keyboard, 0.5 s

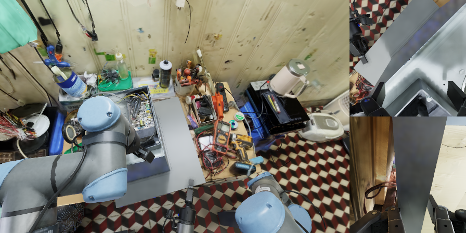R 165 900 134, 17 -6 98, -17 -98 -4, 38. L -73 618 189, 16 99 5, -85 11 51, 87. Camera 979, 8 87 48, 100 -9 0

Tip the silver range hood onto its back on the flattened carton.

R> d5 r6 s2 q1 l1 x37 L> d1 r1 s3 q1
